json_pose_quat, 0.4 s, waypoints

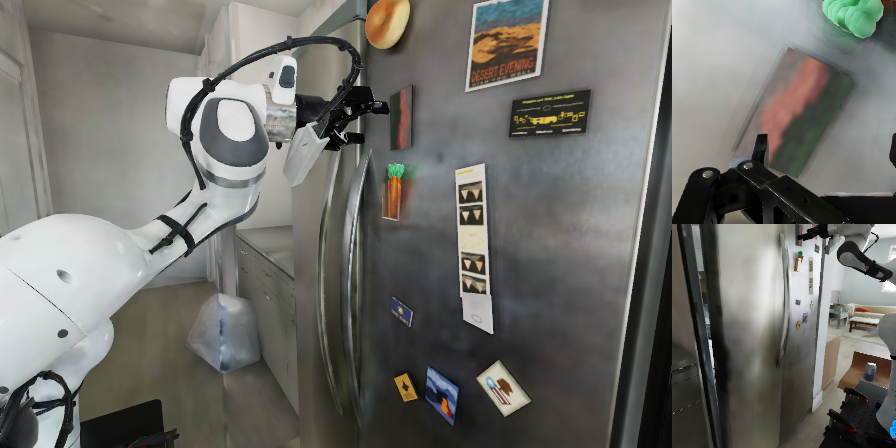R 578 -218 1503, 100 -10 -1, 8 87 -49, 88. Camera 187 -719 1416, 51 84 -16, 85 -52 1
{"arm": {"position": [0.578, -0.218, 1.503], "rotation": [0.671, -0.146, 0.695, -0.211], "gripper": 0.088}}

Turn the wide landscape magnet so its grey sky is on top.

{"arm": {"position": [0.594, -0.247, 1.503], "rotation": [0.701, -0.046, 0.707, -0.072], "gripper": 0.087}}
